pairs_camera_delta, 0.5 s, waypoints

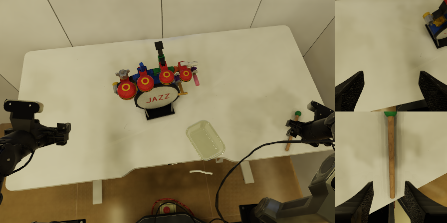R 447 84 853, -4 24 97, 89 46 -7, 46. L -308 40 653, 4 -21 98, 100 6 -3, 80. Camera 868, -1 -43 -90

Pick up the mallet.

R: position x=+12 y=-13 z=-5 rotation rx=+2.3 ry=+2.2 rz=-1.5 grip=-1 | L: position x=+0 y=+0 z=+0 rotation rx=+0.1 ry=+0.0 rz=+0.0 grip=+1
